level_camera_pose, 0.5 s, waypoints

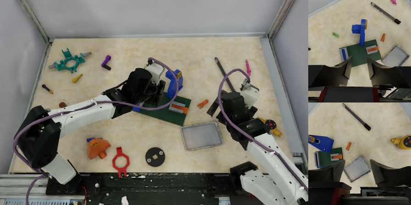R 234 827 412, 17 66 73, 87 25 -43, 86. L -23 810 499, 48 56 67, 82 -3 -57, 49. Camera 953, -3 87 49, 100 4 0
R559707353517566573587525457086 L494703375548556567582497443049

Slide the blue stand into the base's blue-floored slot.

L504711384553563557577493436086
